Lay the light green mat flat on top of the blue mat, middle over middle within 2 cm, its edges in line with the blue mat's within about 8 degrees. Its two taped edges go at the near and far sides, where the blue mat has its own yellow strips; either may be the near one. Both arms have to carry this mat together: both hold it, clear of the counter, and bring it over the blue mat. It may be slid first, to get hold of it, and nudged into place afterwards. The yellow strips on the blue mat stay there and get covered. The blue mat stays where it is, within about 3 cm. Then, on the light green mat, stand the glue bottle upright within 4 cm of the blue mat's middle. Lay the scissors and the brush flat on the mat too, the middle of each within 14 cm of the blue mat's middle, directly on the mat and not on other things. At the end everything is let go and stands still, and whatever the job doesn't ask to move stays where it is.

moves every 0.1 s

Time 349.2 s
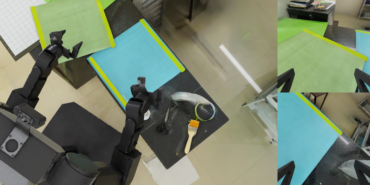C580 R511799311543560568589460479099e482804207 L416799369552535578583499445099e342811277

R491500502501498498500 L493500501503502503500
R484500502501497495500 L487497501507504505500
R472501504501495492494 L479499502508504508493
R462503505502494492494 L476501502508504509493
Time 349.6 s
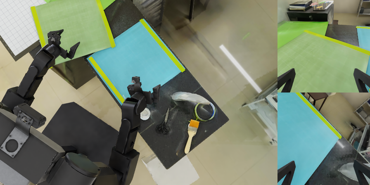C580 R505798312545555570586452482095e481804207 L412800370553534578580509441094e336810278

R458504506502493493500 L479497502509504507500
R459502506502493493500 L480496502508504507500
R461500505503493492500 L480497501508504507500
R460501506503493492500 L480496501509504507500
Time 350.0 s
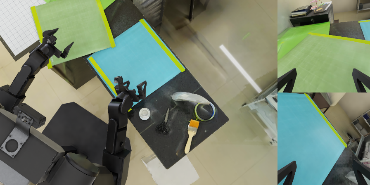C580 R491798315545546577580441489093e475807206 L405800370555531578575523438092e326806280

R459502505502493492491 L479497501508504508491
R459502506502493492491 L480496501508504508491
R459501506502493492495 L480495501509504507495
R459502506502493493495 L481496500508504507500
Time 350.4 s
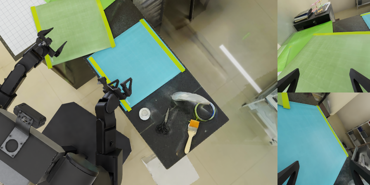C580 R476799318543538582572431495083e470808207 L398800371556529578569537437083e316802281

R459502506503493493495 L481498500508504507500
R460503506502493493500 L482496501508505507500
R460505506501493492495 L481498501508505508492
R461506506501494492495 L480498501508504508492
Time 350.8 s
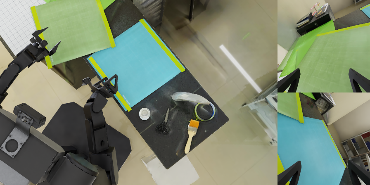C580 R461797321539528588562422498075e466810208 L391799371558526577560550438077e307796281

R460508506500493493500 L480500501507504507495
R460508506500493492495 L481500501507504508496
R462506507501493491495 L481500502507504508500
R461506507501493492500 L481500501507504508500
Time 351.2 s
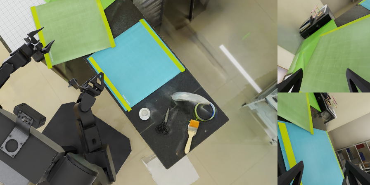C580 R446799323533521592552414501069e463811211 L385798372560523577551562441071e300790282

R461505507501494492495 L480502501507504508495
R461505508501493492495 L480503502507504508495
R461504509502493492500 L480503503507504508500
R463503509502493491495 L480503503506504508500
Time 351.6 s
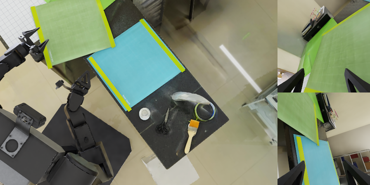C580 R431800325526515595541409504063e459812215 L379798372563522575541573445066e294784282

R462502510502493490495 L479503503506504508500
R462501510502493490500 L479503503507504508500
R462503510502493491495 L479503503507503508491
R462502510502494491495 L480504502506503508491
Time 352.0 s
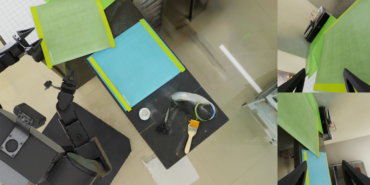C580 R416800328518509598527404504056e456812222 L372799372565521573530582451059e288778281

R462502510502494490500 L480503502506504508495
R461501510502493490495 L480503502506504508500
R463502510502493490495 L479503503507504508500
R463502510502493490500 L480503503506504508500
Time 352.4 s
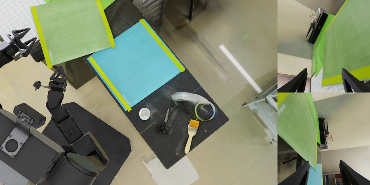C580 R401801331510504599514401503050e453812230 L366799372567520571518589458056e284773281

R462503510502493490495 L479504503506503509492
R462503510502493490495e494495529 L479502503507504509492
R466505509502493491500e496494528 L481503502506504507495
R480516507502496494500 L480503503506503508495
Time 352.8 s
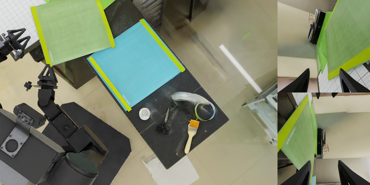C580 R388802333500500600502400500045e450810239 L359800373569520570507594466048e281768281

R492527503 L481503503506503507500
R497534501498500498500 L483503502505503506500
R497528501 L486503503503502505500
R497516500 L491502501501502504500
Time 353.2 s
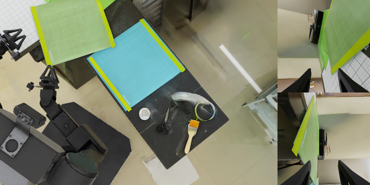C580 R387811335500500600500400500045e450810240 L354801373570521569499596472044e279765280

R497513499499500499495 L491500502503502504500
R497511499500500500495e500499505 L491500501504502504500
R497513499e500499505 L489502501502501504500
R497512500 L491502501502502504500
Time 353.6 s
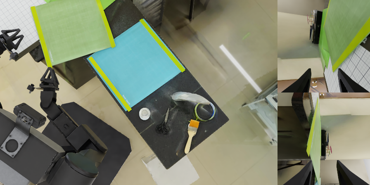C580 R386816333499500600500400500040e450810240 L352801373570521568494597476044e278763280

R501509502 L492500502502502503500
R500508502 L492501502502501503500
R500508502 L492501501502501503500
R499507502 L492501501501502503500
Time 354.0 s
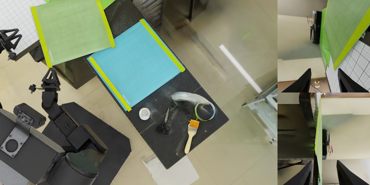C580 R387819334500500600499400500040e450810240 L350801374571521567491597479044e278763280

R499504502 L494501501501501503500
R498501502e500499506 L496500502
R498498502
R498498502
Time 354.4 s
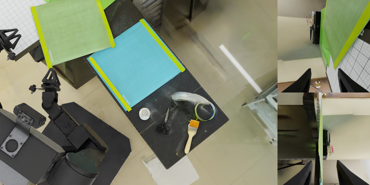C580 R386820334500501600499400501040e450809241 L349801374571521567490597480044e278762280

R500499502
hold
hold
hold
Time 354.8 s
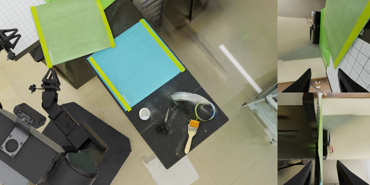C580 R386820334500500600499400500040e450809242 L349801374571522567489597480044e277761280

hold
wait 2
R501504507
R501509513
R502509522500500499495
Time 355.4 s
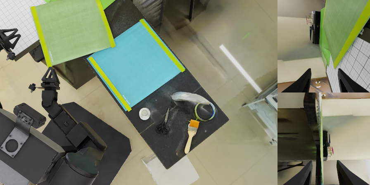C580 R385821336499500600500400500039e449809244 L349801374571522567489597480044e277761280

R503507526500500499495
R505503523
R504502516
R503502508
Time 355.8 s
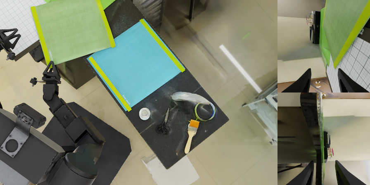C580 R385822344498499600499400499035e447807250 L349801374571522567489597480044e277761281

R503502505e503496510 L501500500
R502500504e504496509
R501498503
R499501499500500500465
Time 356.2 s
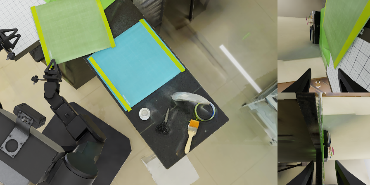C580 R387822346500499600500400499035e448806252 L349801374571522567489597480044e277761281

R498502498499500500465
R499489499498500503480
R500474500497500507500
R502460500498500512500 L501499499
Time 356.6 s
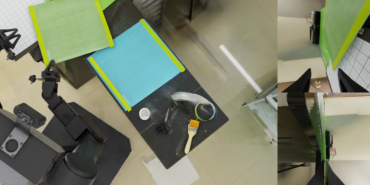C580 R385818345499504600504400504001e448806252 L349801374571522567489597480044e277761281

R504454500498500514500e512498502
R508462500499500511500e513497504
R515469499500496506500
R520476496499494506500
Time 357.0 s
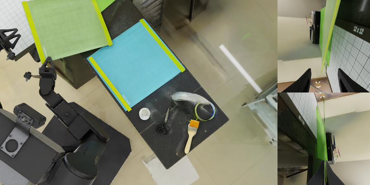C580 R386806345494509599518402510001e454805252 L349801374571522567489597480044e277761281

R529481494500491504500
R533488493501487502500
R538493493502486500500 L500500500
R539495495502487499500
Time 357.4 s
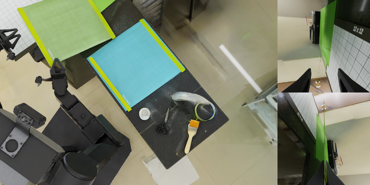C580 R396804342474510596518403515001e471803249 L349801374571522567489597480044e277761280

R536494497502487499500
R534494498501487499500
R536494500501487499500 L501499500
R534494502502488499500
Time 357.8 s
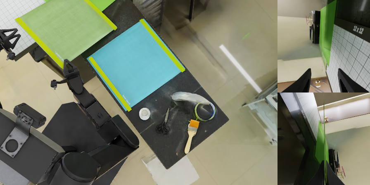C580 R407804341454510588515403518001e487796248 L348801374571522567489597480044e277761280

R526496503501493499500
R521497504501495500500
R518497503501494500500
R520497505501495499500
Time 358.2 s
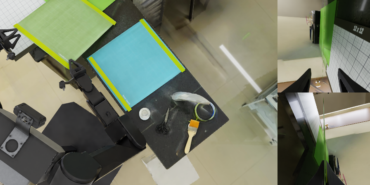C580 R411803341445509583514403519001e493792248 L348801374571522567489597480044e277761281

R522497505500496499500
R519498505500498499500
R515497505501498499500
R513497504501497500500
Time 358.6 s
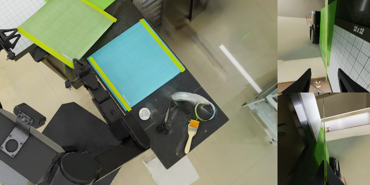C580 R416804342439509578512403521001e498789248 L349801374571522567489597480044e277761281

R515496505501498499500
R517497505501498499500
R513496504
R510497504
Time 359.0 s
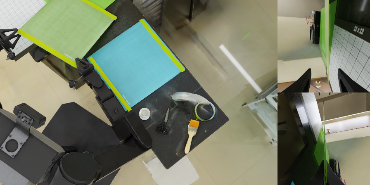C580 R419804343436510576510403521001e500787248 L349801374571522567489597480044e277761281

R507496502
R506496502
R506496502
R506496502
R505496502
R503497501
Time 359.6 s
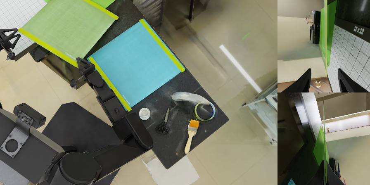C580 R420803343437509577510403520001e500786248 L349801374571522567489597480044e277761281

R501498501
hold
hold
L505502505500500499495
L510503509500500499495
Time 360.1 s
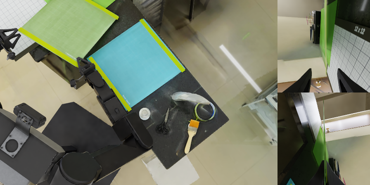C580 R420803344437509577510403520001e500786248 L350800375571521567489598481040e278762281

L515505515500500500495
L517508516
L511509513
L506508510
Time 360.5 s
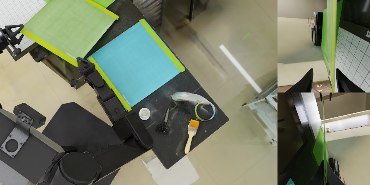C580 R420803344437509577510403520001e500786248 L356800380572520567490598482037e280765287

L502509506
L501507505
L500506503
L499506502
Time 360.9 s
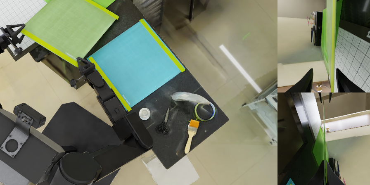C580 R420803344437509577510403520001e500786248 L357801380572520567490598482037e281766288

L499506502499499501463
L499506502499499501463
L500505502499500500477
R500502499 L499502502
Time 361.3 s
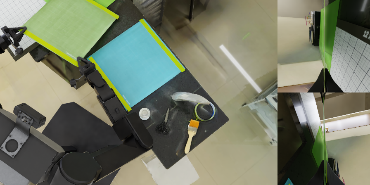C580 R421802344437509577511403520001e500786248 L357803381571522567489597480001e281766288

R499502499 L499501502
R499502499 L498501502
R499502499
R499501499500500500530
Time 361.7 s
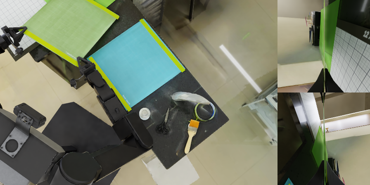C580 R421802344437509577511403520004e500786248 L357803381571522567489597480001e281766288

R499501498500500500530
R499502498500500500522
R500502499 L502498498
L503498498
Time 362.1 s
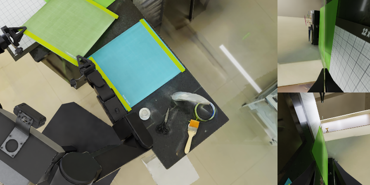C580 R421802344437509577511403520029e501786248 L356804381571522567489597480001e281766288

L502499498
L501499499
R506500493499506499500
R512499487498512497500
R511497476498515497500
R509494474499516498500
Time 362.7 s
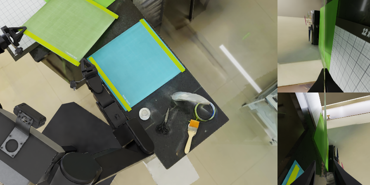C580 R427804340455514588510403521029e502788242 L356804381571522567489597480001e281766288

R501491472499515499500
R498490473499516498500
R491488475500516498500
R485488477500516498500
